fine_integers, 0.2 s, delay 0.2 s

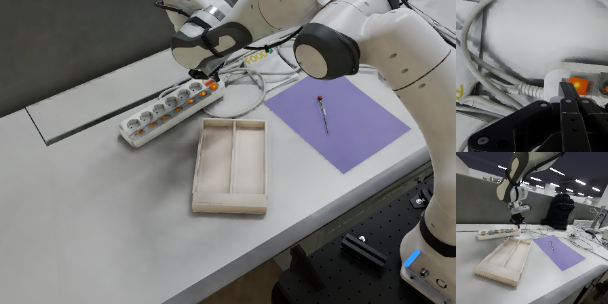R 730 83 80, 2 -28 -96, -11 95 -28, 0. Camera -228 680 1115, 53 -35 -77, -56 -83 0
72959,8319,8010,-1794,30975,-4403,0

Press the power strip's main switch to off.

73112,8341,7096,-1729,30946,-4433,1
